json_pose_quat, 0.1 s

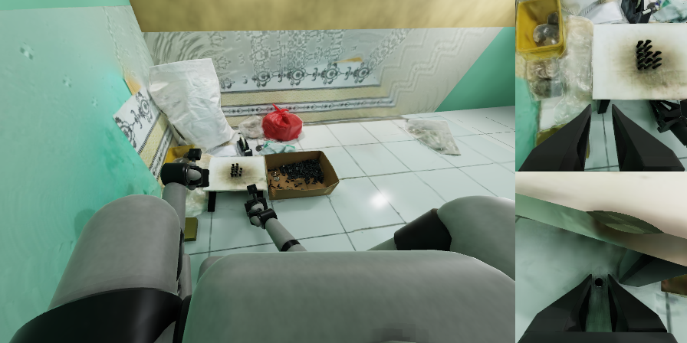R 531 78 17, 72 25 -65, 34 -94 2, 23. L 515 283 218, 62 1 -79, 2 -100 0, 30. Base. Camera 65 59 732, 69 -1 -72, -1 -100 0
{"right": {"position": [0.531, 0.078, 0.017], "rotation": [0.065, -0.894, -0.159, -0.414], "gripper": 0.023}, "left": {"position": [0.515, 0.283, 0.218], "rotation": [0.005, -0.945, -0.007, -0.326], "gripper": 0.030}, "base": [0.000, 0.000, 0.000]}

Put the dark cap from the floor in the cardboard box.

{"right": {"position": [0.529, 0.076, 0.013], "rotation": [0.064, -0.894, -0.161, -0.413], "gripper": 0.000}, "left": {"rotation": [0.004, -0.945, -0.006, -0.326], "gripper": 0.029}}
